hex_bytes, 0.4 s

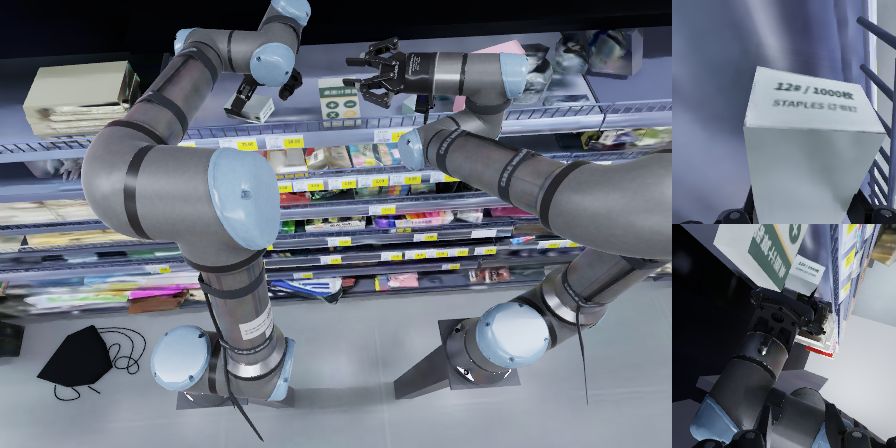R 22 540 627, -95 18 25, -17 35 -92, 41. L -258 718 722, -55 84 2, -21 -12 -97, 59. Camera 764, -1 89 46, 100 1 0

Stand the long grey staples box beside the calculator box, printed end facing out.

80080080080080080088D7FE8067FE800800800CA9
